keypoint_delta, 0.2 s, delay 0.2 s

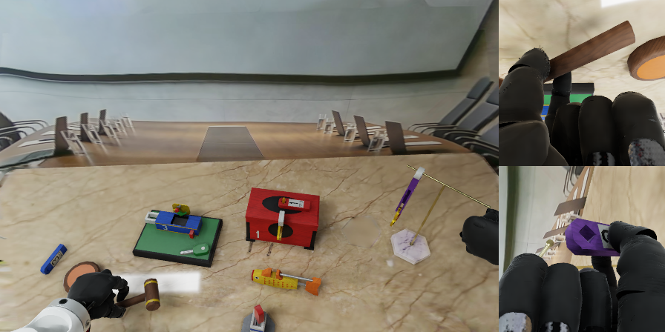R 489 612 413, 47 72 50, 74 -2 -67, 9, tips 14 -135 183, 14 -155 183, -3 -130 114, 11 -124 105, 25 -126 96. L -286 741 314, 45 89 5, -31 10 95, 12, tips -8 143 198, -10 155 184, -25 138 99, -4 131 97, 12 130 94. Camera 810, -1 71 70, 100 2 0

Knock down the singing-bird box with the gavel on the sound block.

R500498501507500495493501507t500500500i500500500 L431457433563461472562450502t500500500
